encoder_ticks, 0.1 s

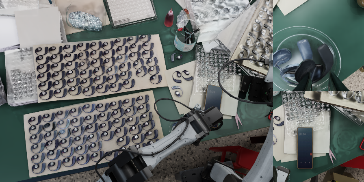R joints -35 76 98 -84 -6 -12, 234 -394 309, 44 -18 -88, -38 -93 0, 98. L joints -69 138 120 -68 -2 -25, 175 -200 36, 6 -5 -100, -69 -72 -1, 21. Camera 62 19 1049, 30 -6 -95, -20 -98 0
1646,2914,3162,1091,1975,1913,98,1261,3617,3409,1276,2021,1759,21

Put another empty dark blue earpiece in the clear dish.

1646,2914,3162,1091,1975,1913,98,1275,3520,3351,1288,2021,1771,27
